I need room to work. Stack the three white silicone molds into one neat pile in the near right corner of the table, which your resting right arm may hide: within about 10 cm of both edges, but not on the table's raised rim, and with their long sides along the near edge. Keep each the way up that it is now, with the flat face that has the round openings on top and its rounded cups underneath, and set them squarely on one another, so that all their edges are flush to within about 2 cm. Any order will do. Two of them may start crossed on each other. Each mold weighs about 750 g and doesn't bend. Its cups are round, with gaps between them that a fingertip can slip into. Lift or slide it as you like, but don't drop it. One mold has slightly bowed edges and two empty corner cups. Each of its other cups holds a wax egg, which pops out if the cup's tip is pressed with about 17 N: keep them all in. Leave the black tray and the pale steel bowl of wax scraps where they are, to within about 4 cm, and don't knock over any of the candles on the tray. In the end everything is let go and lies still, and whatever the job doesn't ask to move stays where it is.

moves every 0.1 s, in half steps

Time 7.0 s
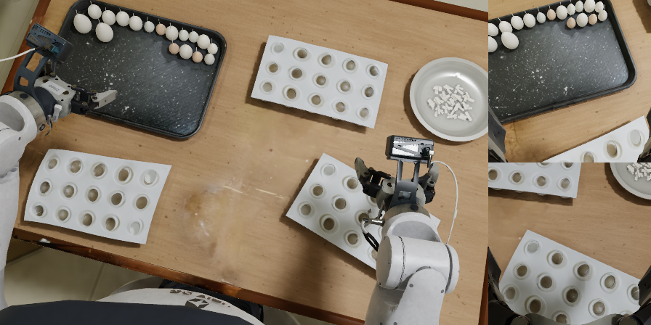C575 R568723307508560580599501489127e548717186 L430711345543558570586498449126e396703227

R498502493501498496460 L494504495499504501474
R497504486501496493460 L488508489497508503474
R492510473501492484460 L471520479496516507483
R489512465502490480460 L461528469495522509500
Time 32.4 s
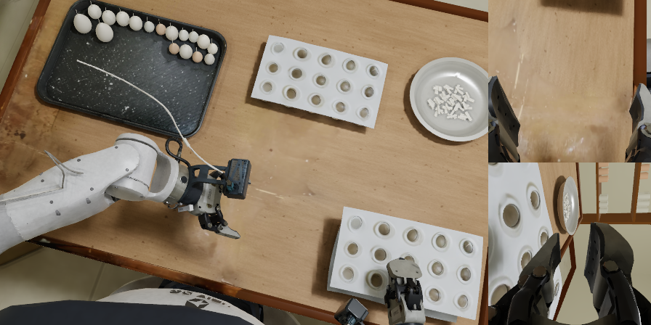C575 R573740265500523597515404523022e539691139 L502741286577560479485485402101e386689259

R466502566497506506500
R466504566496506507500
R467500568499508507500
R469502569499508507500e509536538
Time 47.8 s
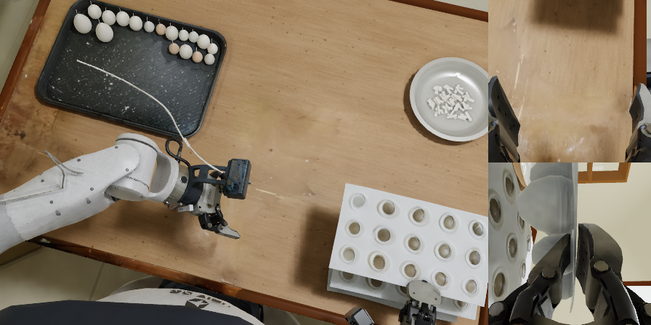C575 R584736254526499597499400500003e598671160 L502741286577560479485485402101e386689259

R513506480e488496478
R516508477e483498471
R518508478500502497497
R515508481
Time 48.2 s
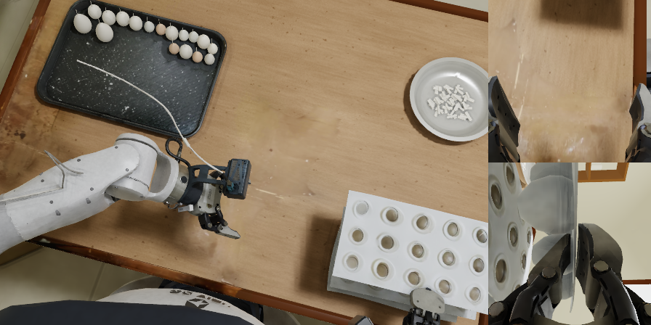C575 R586737250525499597499400499003e595670156 L502741286577560479485485402101e386689259

R509508484
R511506485
R515506484e457502449
R515506487e462504459
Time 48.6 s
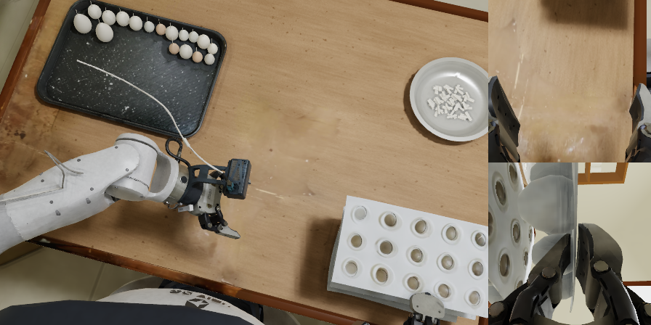C575 R586737248524498597499400498003e590671150 L502741286577560479485485402101e386689259

R515504489
R513504495
R507504495
R506504497
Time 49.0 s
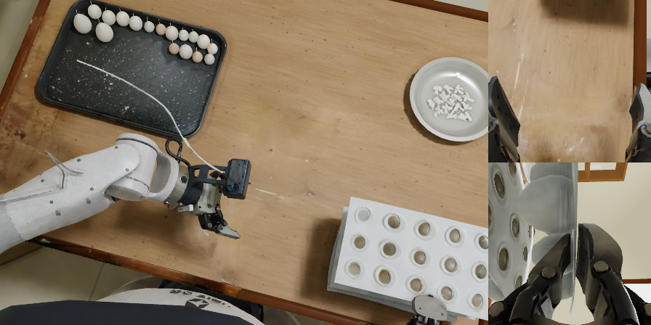C575 R587738248525498597498400499003e588671148 L502741286577560479485485402101e386689259

R506504497
R506504497
R504504498
hold
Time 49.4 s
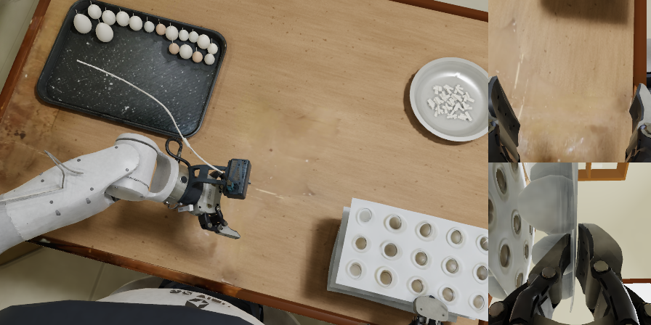C575 R588738247526499597498400499003e588671148 L502741286577560479485485402101e386689259

hold
hold
R500502500500498500497
R500506500
R499510499497498500497
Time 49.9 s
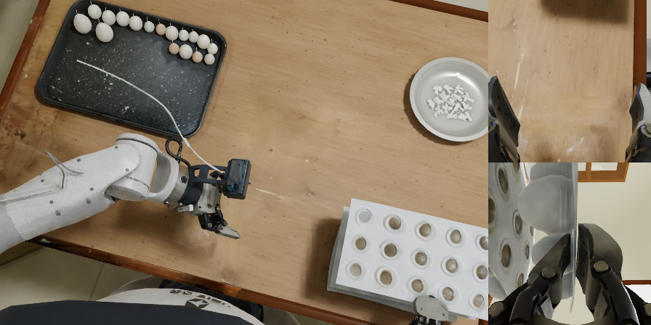C575 R588739247525499597497400500003e588671148 L502741286577560479485485402101e386689259

R500514497494500500497e478506482
R500512497e472508477
R504510496
R504512498497500500497
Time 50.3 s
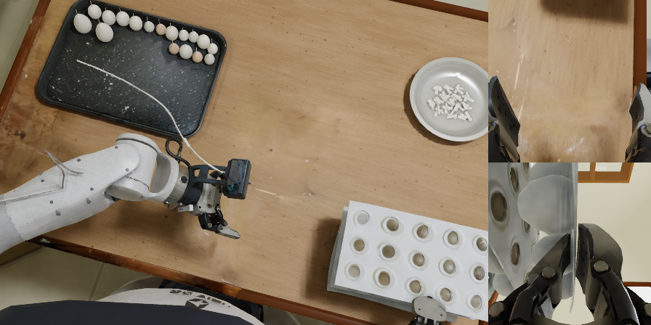C575 R588741247525502597497400502003e584673145 L502741286577560479485485402101e386689259

R501512499
R499512499e472514483
R499514499e461520478
R507510498
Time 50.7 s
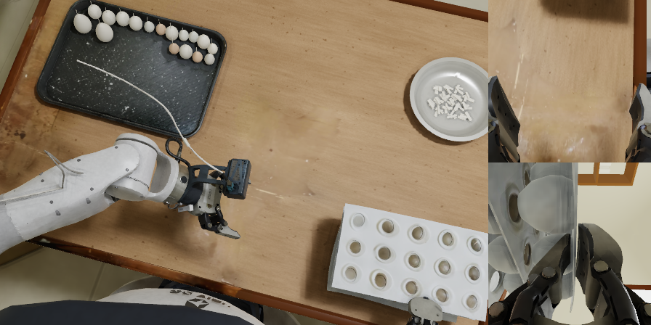C575 R587744247523503597498400504003e581675143 L502741286577560479485485402101e386689259

R507510501
R503512500
R501514499e468518487
R500500500
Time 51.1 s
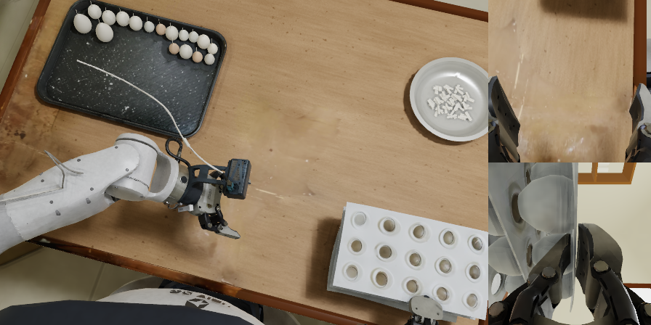C575 R587745247524502597498400502003e578677143 L502741286577560479485485402101e386689259

R500500500500500500497
hold
R500504500
hold
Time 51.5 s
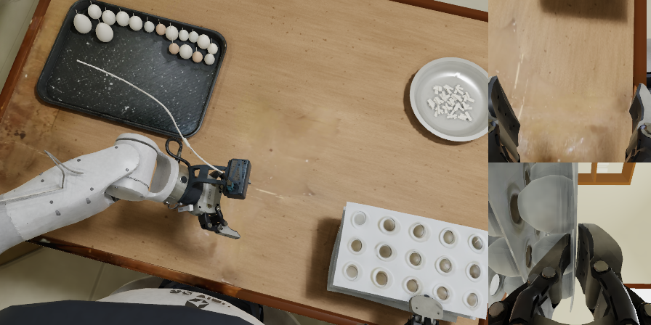C575 R588745248523501597497400502003e577677142 L502741286577560479485485402101e386689259

Re509498505
R500504497499500501520
R499502499500500500520e494500497
R500504497500500500515e491502495
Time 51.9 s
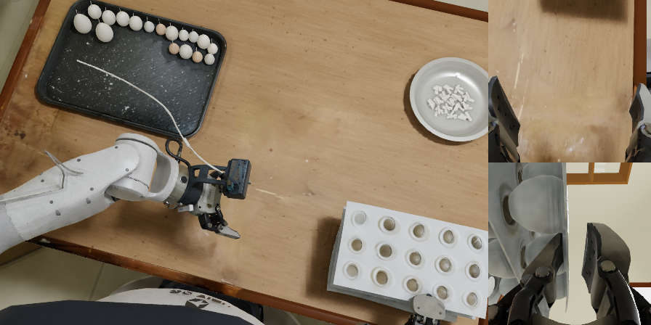C575 R588743248524499597498400500017e577678142 L502741286577560479485485402101e386689259

R498510496496500502506
R498512496
R498512496
R498512496
R498512496
R498514496
R498516493492500500500e485500489
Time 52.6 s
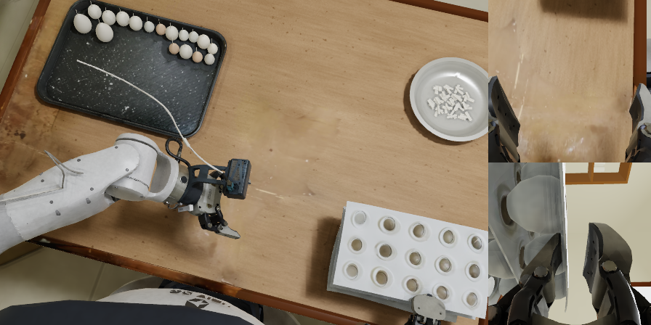C575 R588743248524500597498400500019e576677142 L502741286577560479485485402101e386689259

R498520490489498500500e481496485
R493522478486494501500
R491524465483490501500
R487526450482484502500
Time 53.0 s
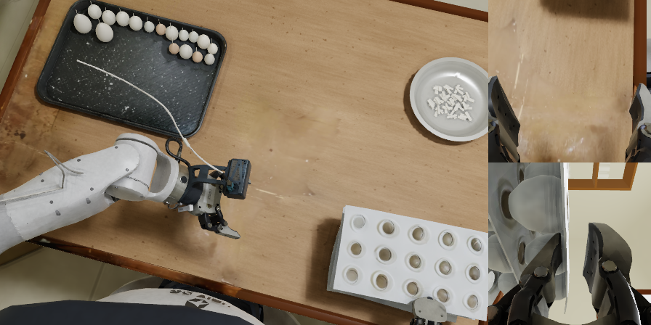C575 R587743246519503598498400504019e576674140 L502741286577560479485485402101e386689259

R482528440482480502500e508456486
R481522441479476502500e505450483
R484512444477476501500
R497478468487474499500
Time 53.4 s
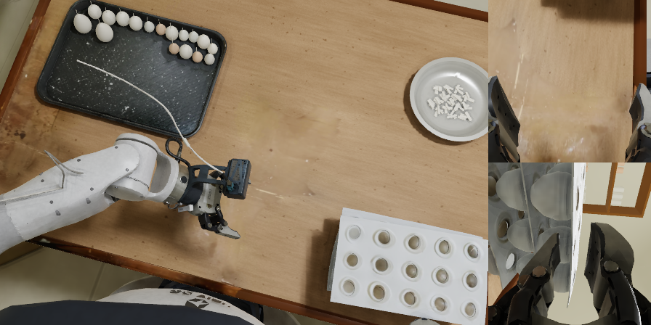C575 R584744236502515599497401515022e578664137 L502741286577560479485485402101e386689259

R493464478487470499500
R494456483490472499500e404486439
R509440487496480499500e397500443
R515460498500490497500
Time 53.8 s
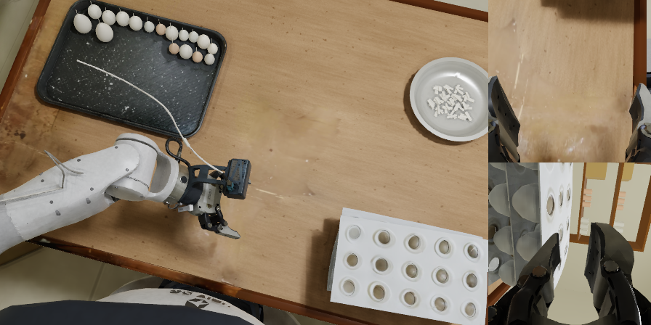C575 R582735233482520596494402519022e568659130 L502741286577560479485485402101e386689259

R511486502
R503504500
R501506499
R501506499
R501506499
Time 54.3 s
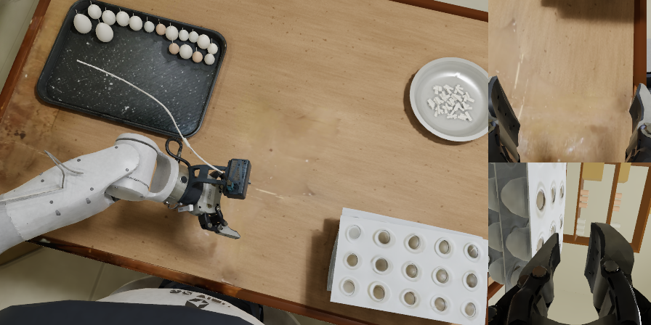C575 R583734234482519596493402518022e567659130 L502741286577560479485485402101e386689259

R500506497
R500504497
hold
hold
hold
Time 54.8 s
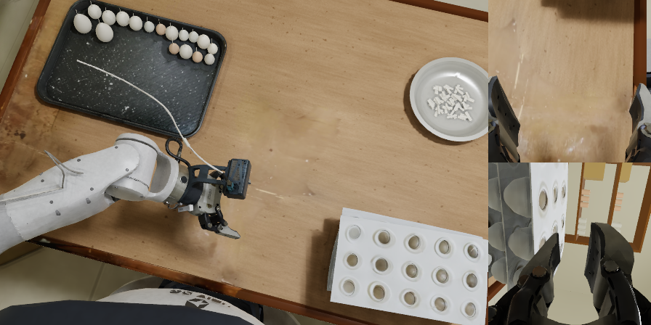C575 R583734233482520596493402519022e567660130 L502741286577560479485485402101e386689259

R492508500500502500483
R483514501500502500483
R467526500501502501491e449542491
R456534500e429558492
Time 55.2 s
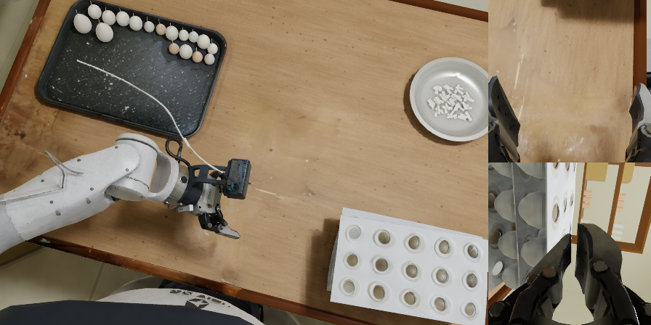C575 R578739233483520596493402520002e562664129 L502741286577560479485485402101e386689259

R452540502504504504500
R451540503506504503500
R451540503e438548505
R452536508503504503500e434546507
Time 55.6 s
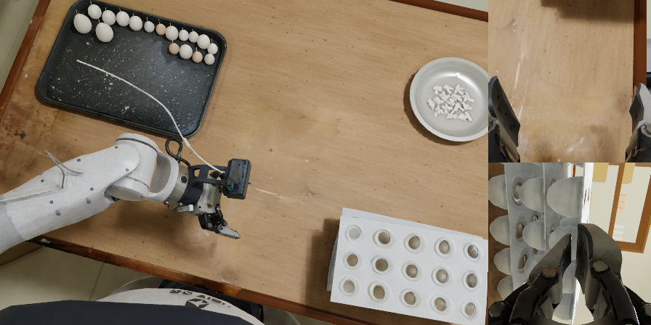C575 R568747233484518597495402518002e551673129 L502741286577560479485485402101e386689259

R460528517503504503500
R460524523
R473516527501502501500
R486510527e474528514
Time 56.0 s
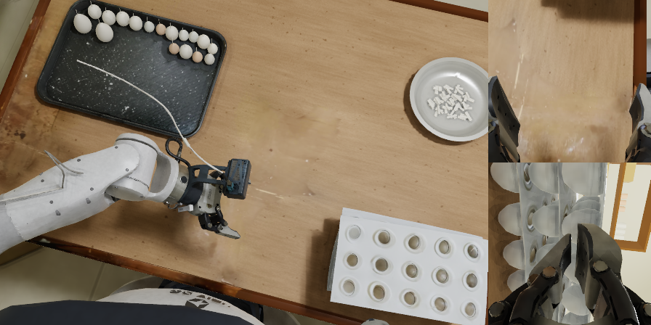C575 R561752237486518597497402517002e544679131 L502741286577560479485485402101e386689259

R497504530e482524513
R505498530
R505496527
R504496525
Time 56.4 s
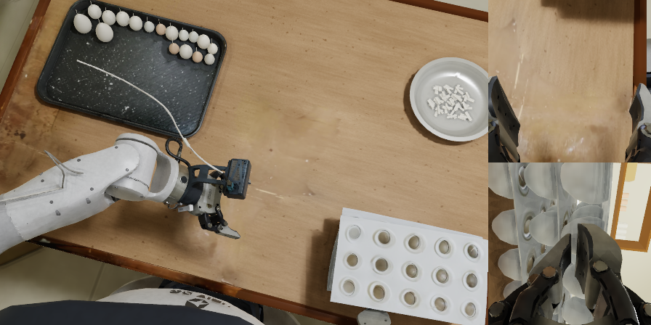C575 R562752242486518597497402517002e543683133 L502741286577560479485485402101e386689259

R502496515
R502496515
R502496518
R504494520
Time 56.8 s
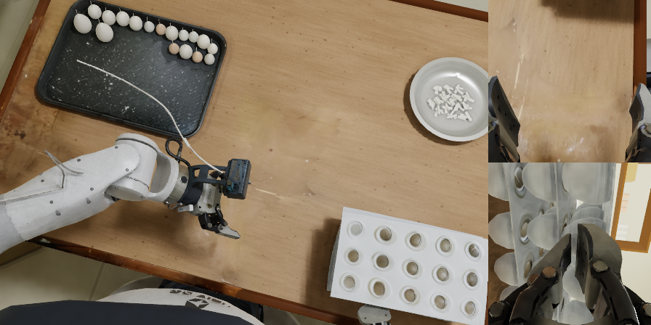C575 R562753244486518597497402518002e543684134 L502741286577560479485485402101e386689259

R504494520
R504496520e520504505
R504496520e523504505
R501494514
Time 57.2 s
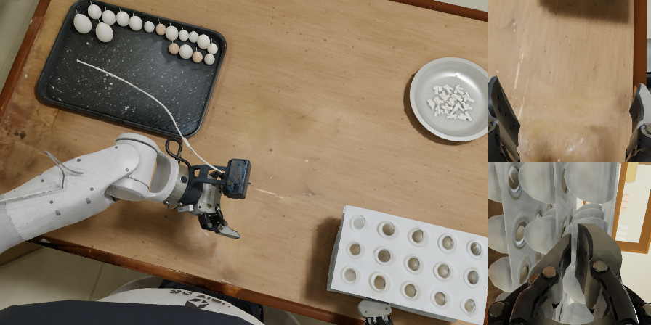C575 R562753247486518597497402518002e546685135 L502741286577560479485485402101e386689259

R500494508
R502494507
R500494506
R500494506
R500494506
R500494506
R500494506
R500494506
R503494508
R506494511
R510494512
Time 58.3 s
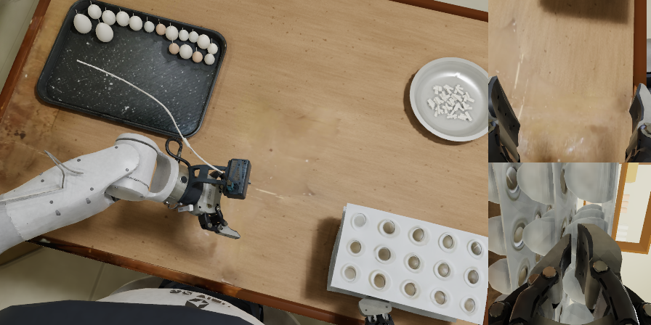C575 R563753248485518597497402518002e546685135 L502741286577560479485485402101e386689259

R512494514
R510494509
R507494507
R507494504
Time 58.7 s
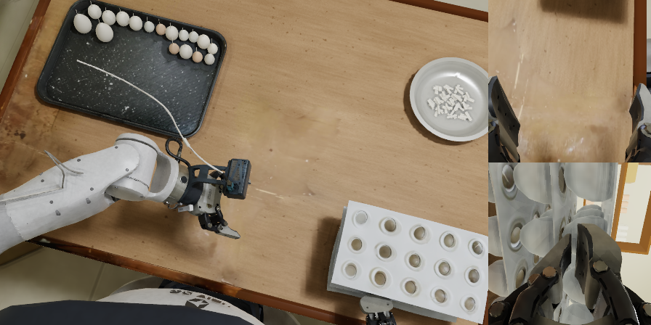C575 R563753249485518597497402518002e547685135 L502741286577560479485485402101e386689259

R507496504
R507496504
R507494504
R507494504
R507494504
R506494497501502499520
R505492491501502499521
R505484477503502500514
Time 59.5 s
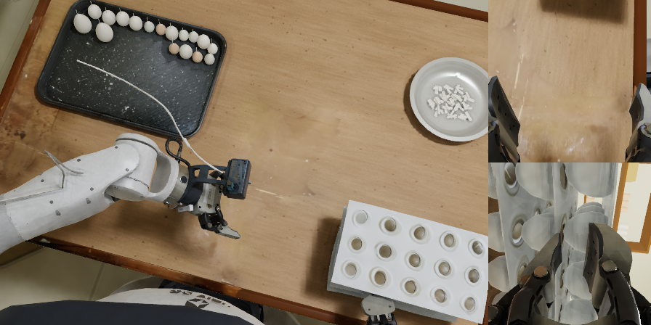C575 R564752247486518597497402517020e547684135 L502741286577560479485485402101e386689259

R503480470
R499488475
R502474472
R507456463
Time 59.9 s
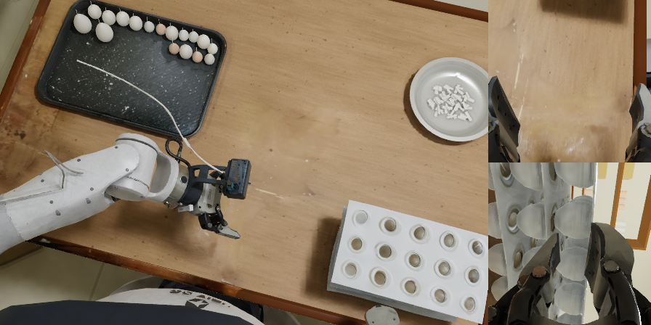C575 R564747241487517598498401517022e546679132 L502741286577560479485485402101e386689259

R506470473
R501490490
R499494501
R499494501
